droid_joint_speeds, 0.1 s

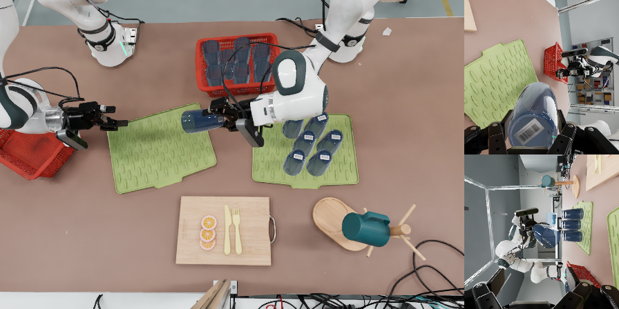R joints 5 18 -15 -134 84 79 -62, 461 -316 260, -2 100 4, -1 4 -100, 90. L joints -12 23 -30 -110 -79 140 38, 478 -31 266, -8 -89 -44, -18 -42 89, 66. Camera 891 64 1040, -35 -3 -93, 0 100 -3

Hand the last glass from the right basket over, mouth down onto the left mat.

[-0.01, 0.06, 0.00, 0.04, 0.00, -0.02, -0.01, 0.01, -0.06, -0.19, 0.20, -0.07, 1.03, -0.09, -0.62, 0.72]
